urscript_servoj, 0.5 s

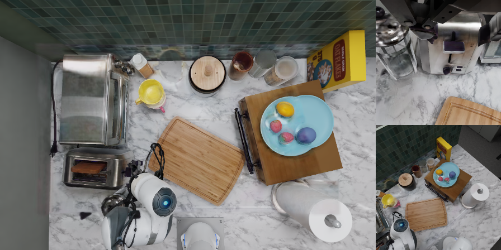R joints 14 -23 17 -156 53 140 87, 342 291 194, 3 50 -86, 100 -8 -1, 66. Camera 507 31 1070, 4 2 -100, -1 -100 -2
servoj([0.2509, -0.3955, 0.2902, -2.7305, 0.9262, 2.4442, 1.5237])
rq_move(54)

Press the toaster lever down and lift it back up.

servoj([0.2900, -0.2793, 0.3069, -2.7363, 1.0398, 2.5687, 1.4188])
rq_move(176)
